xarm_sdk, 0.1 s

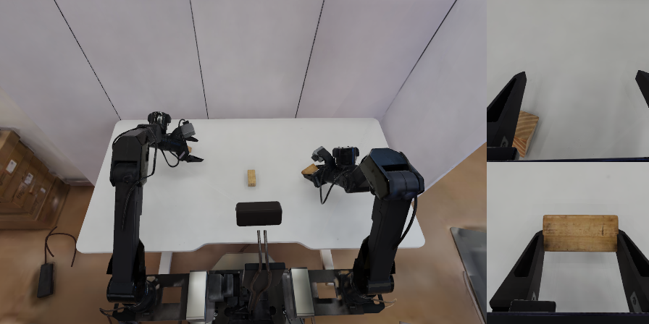R 394 -249 56, 59 41 -70, 58 -82 1, 59. L 500 183 67, 22 -73 -65, -96 -28 0, 96. Camera -133 28 919, 56 -2 -83, -3 -100 0
right.set_servo_cartesian([394.4, -248.9, 56.3, 179.2, -45.5, 35.8])
right.set_gripper_position(522)
left.set_servo_cartesian([499.9, 182.6, 66.9, -180.0, -49.3, -73.5])
left.set_gripper_position(846)

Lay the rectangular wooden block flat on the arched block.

right.set_servo_cartesian([395.0, -222.9, 56.7, 179.7, -45.2, 45.4])
right.set_gripper_position(163)
left.set_servo_cartesian([517.8, 216.3, 63.7, -180.0, -49.3, -70.6])
left.set_gripper_position(849)
